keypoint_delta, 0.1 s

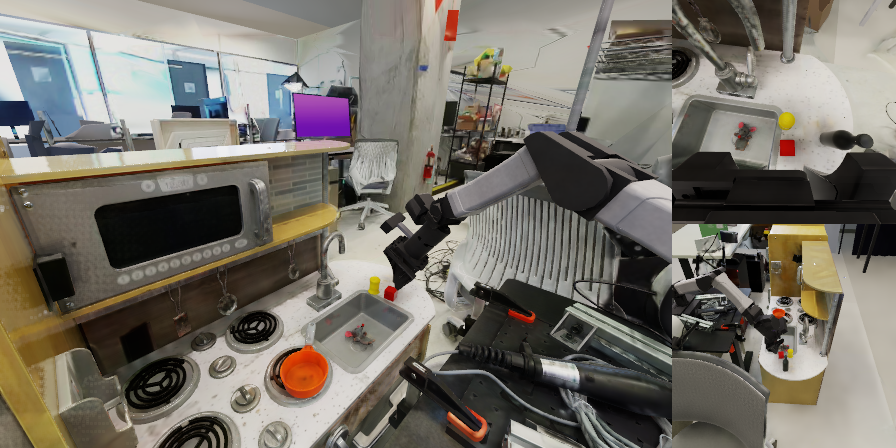R 190 412 631, -46 83 32, 57 0 82, 55. Camera 481, 1 36 93, 100 -2 0

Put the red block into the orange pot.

R499499503499498500491499495
